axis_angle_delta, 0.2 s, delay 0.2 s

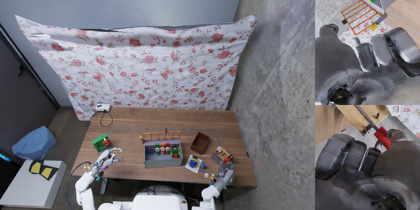R 384 -477 171, 94 -6 -32, 6 100 0, 18, tips -49 -147 232, -48 -174 232, -22 -137 133, -3 -139 130, 16 -145 125. L 360 254 302, 10 -96 -25, 97 15 -19, 40, tips -78 138 222, -77 188 222, -35 144 124, -15 144 123, 4 153 118. Camera -81 -19 1332, 65 3 -76, 3 -100 -2

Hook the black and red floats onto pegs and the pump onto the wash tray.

right position: 1.0 -2.0 -0.5; rotation: 0.02 0.29 -0.96 1.6; gripper: 0.0; thumb: 0.0 0.0 0.0; index: 0.0 0.1 0.0; middle: 0.0 0.0 0.0
left position: 0.0 0.0 0.0; gripper: 4.1; thumb: 0.0 0.1 0.0; index: 0.0 -0.1 0.0; middle: 0.0 0.0 0.0
